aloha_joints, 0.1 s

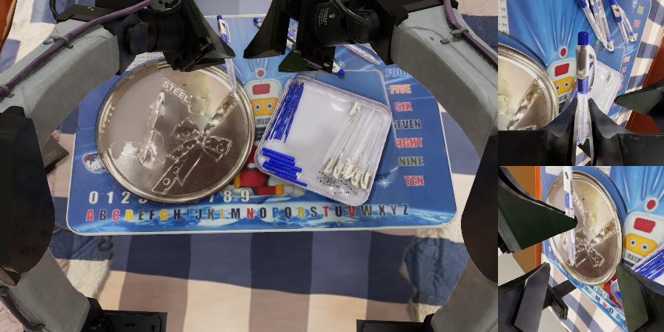R joints 17 113 87 -26 -38 30, 412 0 141, 28 73 -62, 14 -67 -73, 73. L joints -9 110 76 -17 30 -41, 435 72 111, 45 -58 -68, 17 -69 70, 10. Camera 53 8 733, 30 3 -95, 4 -100 -2
[-0.165, 1.925, 1.334, -0.305, 0.516, -0.716, 0.12, 0.301, 1.979, 1.515, -0.450, -0.665, 0.515, 0.84]

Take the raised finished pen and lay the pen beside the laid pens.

[-0.193, 1.936, 1.325, -0.194, 0.540, -0.811, 0.00, 0.306, 1.985, 1.510, -0.407, -0.683, 0.528, 0.85]
